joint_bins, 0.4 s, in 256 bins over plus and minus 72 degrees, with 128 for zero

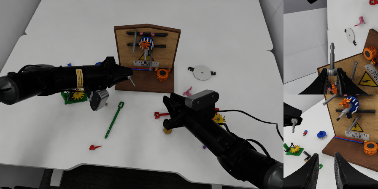R joints 32 76 -22 -15 -33 24, 290 -94 216, 72 62 -29, 57 -78 -26, 18. L joints -20 92 -52 78 -39 44, 350 33 232, 43 -82 -36, -1 40 -92, 10. Camera 16 -43 702, 50 5 -87, 10 -99 0

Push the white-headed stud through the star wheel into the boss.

81 117 144 87 107 134 49 102 137 104 105 184 163 0
